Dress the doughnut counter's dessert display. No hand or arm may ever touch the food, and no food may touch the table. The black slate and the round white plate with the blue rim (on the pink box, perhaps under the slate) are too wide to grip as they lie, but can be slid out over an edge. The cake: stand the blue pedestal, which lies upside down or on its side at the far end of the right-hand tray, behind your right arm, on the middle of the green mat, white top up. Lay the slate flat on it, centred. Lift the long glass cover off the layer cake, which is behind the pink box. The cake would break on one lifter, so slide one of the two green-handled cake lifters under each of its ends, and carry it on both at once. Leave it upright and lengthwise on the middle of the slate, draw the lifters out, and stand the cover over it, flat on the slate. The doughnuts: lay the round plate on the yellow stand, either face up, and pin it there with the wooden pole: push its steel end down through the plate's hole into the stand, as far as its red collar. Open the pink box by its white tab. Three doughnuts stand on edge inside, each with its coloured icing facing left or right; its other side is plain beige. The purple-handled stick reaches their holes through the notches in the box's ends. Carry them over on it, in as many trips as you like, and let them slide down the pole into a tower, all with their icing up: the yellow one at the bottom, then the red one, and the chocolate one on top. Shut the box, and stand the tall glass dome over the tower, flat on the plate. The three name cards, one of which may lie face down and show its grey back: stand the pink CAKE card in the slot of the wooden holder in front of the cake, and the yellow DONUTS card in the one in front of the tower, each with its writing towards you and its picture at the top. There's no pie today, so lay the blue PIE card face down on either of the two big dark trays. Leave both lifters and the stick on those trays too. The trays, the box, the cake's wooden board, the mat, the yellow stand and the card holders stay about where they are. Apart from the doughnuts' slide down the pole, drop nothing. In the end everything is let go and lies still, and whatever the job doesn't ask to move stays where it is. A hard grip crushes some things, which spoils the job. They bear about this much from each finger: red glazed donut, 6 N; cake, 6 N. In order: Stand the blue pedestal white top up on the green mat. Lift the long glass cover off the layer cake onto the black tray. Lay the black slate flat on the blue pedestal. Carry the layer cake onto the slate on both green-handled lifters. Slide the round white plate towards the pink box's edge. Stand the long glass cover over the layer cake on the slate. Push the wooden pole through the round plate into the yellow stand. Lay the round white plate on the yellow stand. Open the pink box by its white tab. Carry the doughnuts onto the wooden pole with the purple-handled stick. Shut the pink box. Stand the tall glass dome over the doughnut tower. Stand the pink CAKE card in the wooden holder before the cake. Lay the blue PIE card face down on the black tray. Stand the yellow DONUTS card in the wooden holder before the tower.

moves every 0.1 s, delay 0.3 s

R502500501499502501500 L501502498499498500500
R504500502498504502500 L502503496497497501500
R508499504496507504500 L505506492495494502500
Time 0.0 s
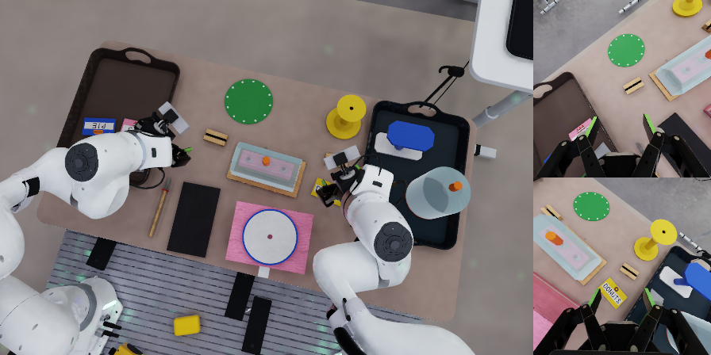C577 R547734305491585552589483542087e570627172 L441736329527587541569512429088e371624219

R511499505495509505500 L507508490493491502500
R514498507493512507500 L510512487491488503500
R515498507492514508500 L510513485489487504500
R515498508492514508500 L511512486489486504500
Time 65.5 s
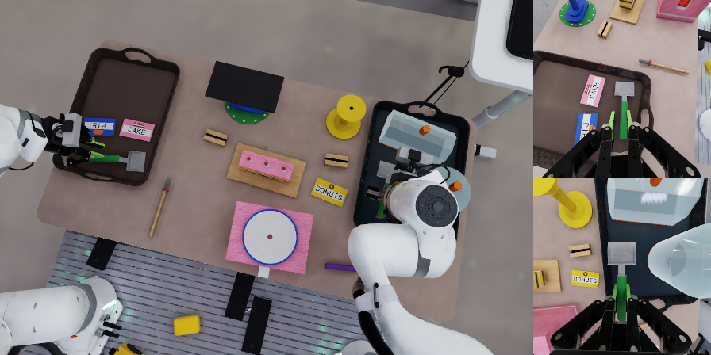C577 R577738290506598520596500473018e565628168 L384744321549587499504497400025e371624220

L497500499e501500498
hold
hold
hold
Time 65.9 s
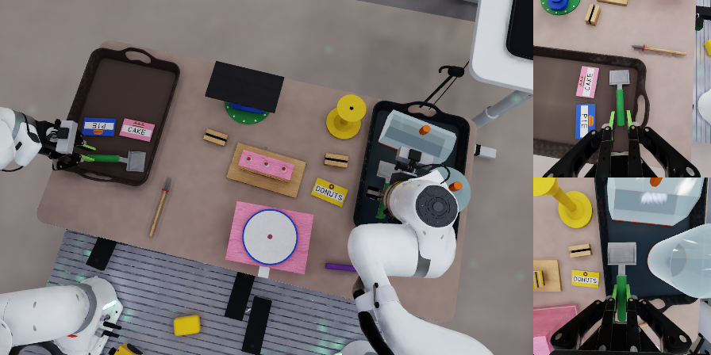C577 R577738290506598520596500473018e565628168 L379744320542591498497499400025e371624219

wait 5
L501502500
L502503500
L504508500500500500513
L506511501500500500513
L509517502500500500513
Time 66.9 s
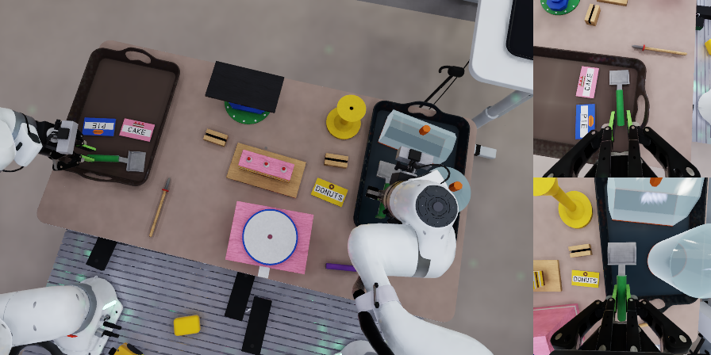C577 R577738290506598520596500473018e565628168 L379744319542591498497499400025e371624219

L510519502
L510519502
L508518502
L507513502
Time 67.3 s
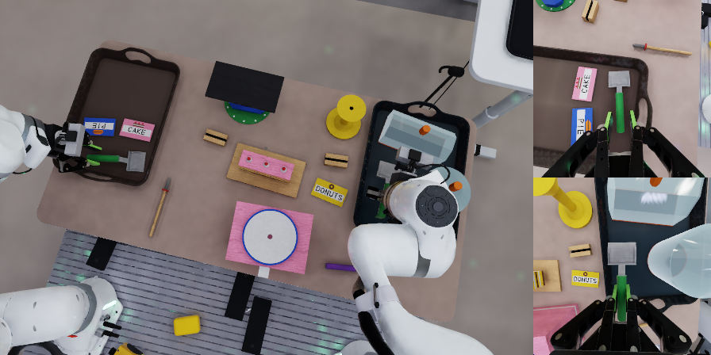C577 R577738290506598520596500473018e565628168 L382750319542591498497499400039e371624222

L505510502
L504505501
L502504501
L501503501
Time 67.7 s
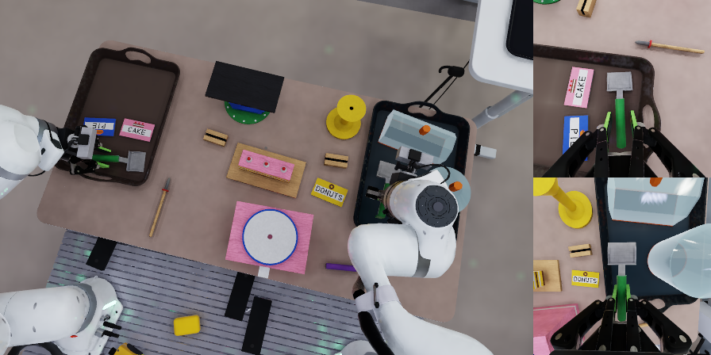C577 R577738290506598520596500473018e565628168 L385756320542591498497499400040e371625226

L501502501
L501501501500501500460
L501500501500501500460
L500500501500500500463
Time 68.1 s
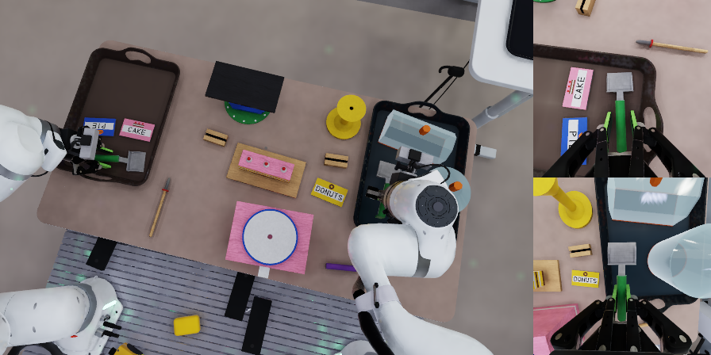C577 R577738290506598520596500473018e565628168 L385757320542591498497499400040e371625227

L500501501500500500473
L500501501500500500481
L500500501500500500481
L500501500500500500481
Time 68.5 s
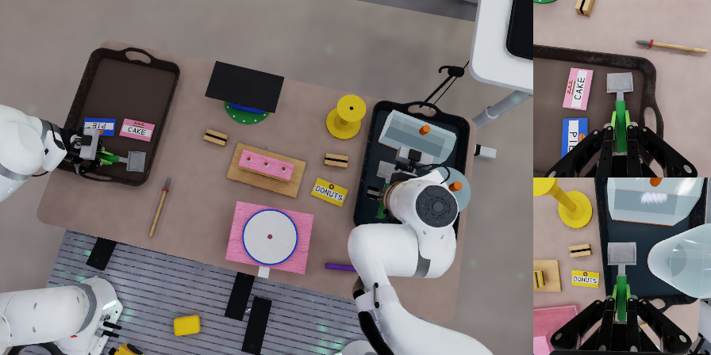C577 R577738290506598520596500473018e565628168 L385757320542591498496500400019e371625227

hold
L500499500
L500497500
L500490500
L500483499
L500472499
L499467498
L499465499
L499468498
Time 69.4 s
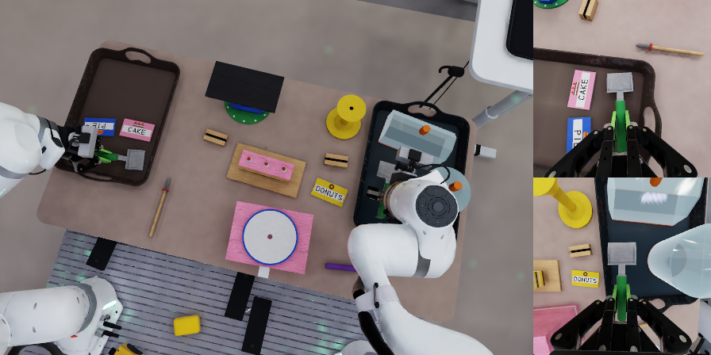C577 R577738290506598520596500473018e565628168 L386753320542591498496500400019e371625225

L499477498
L499485498
L499493498
L499497499
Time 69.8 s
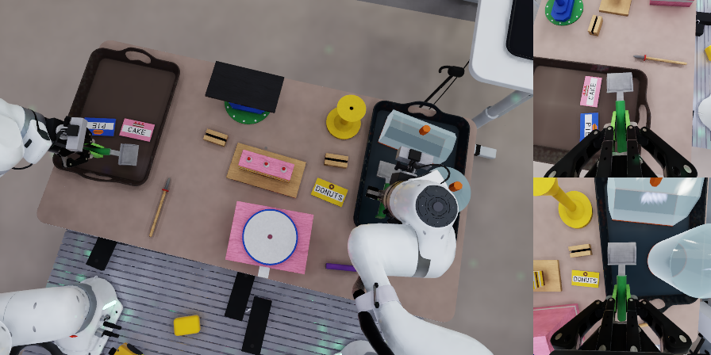C577 R577738290506598520596500473018e565628168 L386740321542591498496500400019e372624216

L499498499
L499498499
L499498499
L499498499
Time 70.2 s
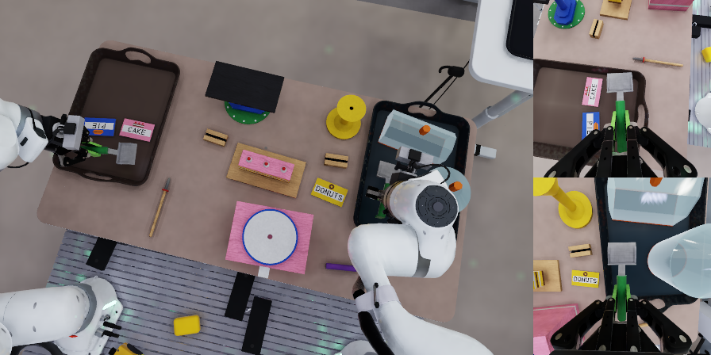C577 R577738290506598520596500473018e565628168 L386738320542591498496500400019e372625215

L499498499
hold
hold
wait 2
R499501500500498500490 L504501500
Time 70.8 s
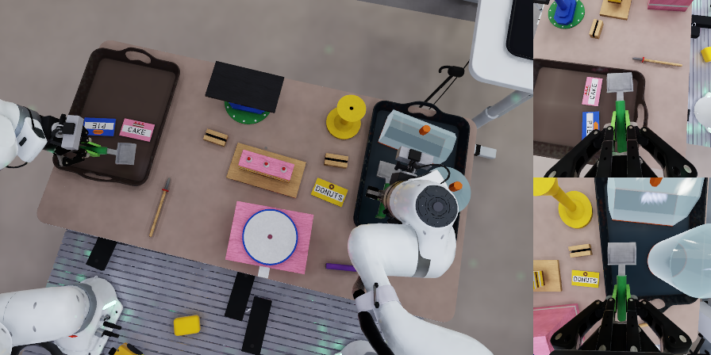C577 R577738290506598520596500473018e565628168 L385737320542591498496500400019e373625214

R498501501500496500490 L508501501
R494502502500492500490 L517502502500502500490
R491502503500488500490 L523503503
R489503504500485501490 L529504505500503500490
R489503504500483501490 L531505506500503500490
R488503505500482500490 L533505506500503499490
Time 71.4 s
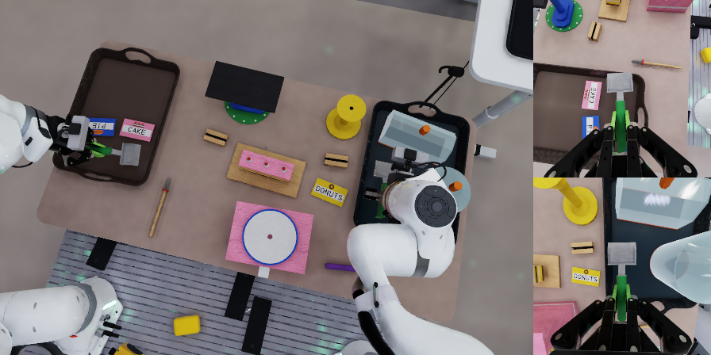C577 R575738291505598520598499482018e566627169 L390738320542591497495499400019e373625215

R487502505500482500490 L533505506501503499490
R488503505500482501490 L533504505501503500490
R489503505500482501490 L533504505500503500490
R488503505500483500490 L533504505500503499490
